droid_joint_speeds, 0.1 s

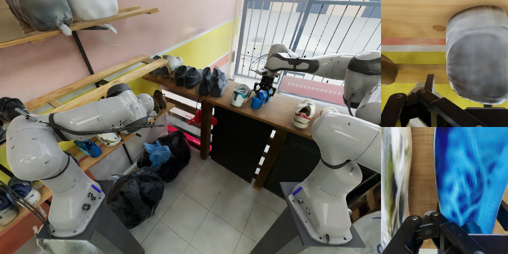R joints 136 -79 -107 -77 -67 100 -120, 691 -452 47, -13 9 -99, -55 -84 -1, 68. L joints -48 91 48 -84 -33 168 -69, 737 481 -134, 44 50 -75, -79 61 -5, 89. Camera -331 -22 720, 74 5 -67, 3 -100 -4

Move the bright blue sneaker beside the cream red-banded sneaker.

[-0.20, 0.06, 0.06, -0.18, 0.01, -0.03, -0.01, 0.52, -0.14, -0.20, 0.00, -0.26, 0.06, 0.03, -0.02, 0.00]
